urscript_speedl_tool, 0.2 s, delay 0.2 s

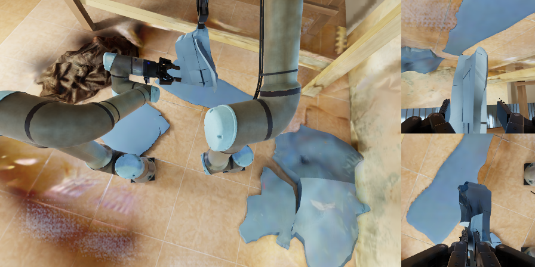R 22 406 549, 1 100 0, 10 0 -100, 9. L -74 651 529, 95 30 9, -10 0 100, 66. Camera 980, 5 95 31, 100 -5 0

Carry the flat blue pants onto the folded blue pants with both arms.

speedl(in_tool([0.000, 0.000, 0.000, 0.00, 0.00, 0.00]), a=5) # right
rq_move(255) # right
speedl(in_tool([-0.005, 0.005, 0.019, 0.00, 0.00, 0.00]), a=5) # left
rq_move(62) # left
